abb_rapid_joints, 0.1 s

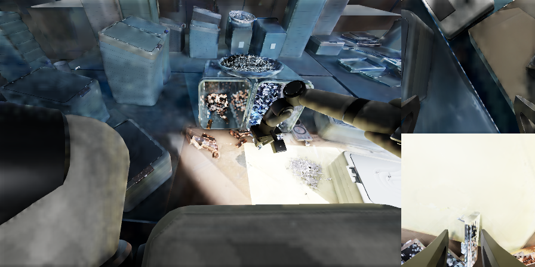R joints -48 43 -51 -85 -67 -70 -49, 478 -196 17, 1 -2 -100, -21 98 -2, 30. L joints -28 134 -46 -91 51 -89 -99, 194 480 302, -21 -31 -93, -82 58 0, 89. Torso joints 555. Base. Camera 64 61 531, 68 0 -73, -1 -100 -1
T_ROB_R: MoveAbsJ [-47.8,42.9,-50.8,-84.7,-67.4,-70.0,-49.2], vmax, fine, tool0;
T_ROB_R: g_MoveTo 30.2;
T_ROB_L: MoveAbsJ [-27.7,133.6,-46.3,-91.0,51.5,-89.5,-99.5], vmax, fine, tool0;
T_ROB_L: g_MoveTo 89.3;
Set_torso [554.8];
Set_base [0.0,0.0,0.0];

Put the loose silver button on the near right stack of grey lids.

T_ROB_R: MoveAbsJ [-48.3,42.9,-52.2,-84.6,-67.5,-69.7,-48.3], vmax, fine, tool0;
T_ROB_R: g_MoveTo 22.0;
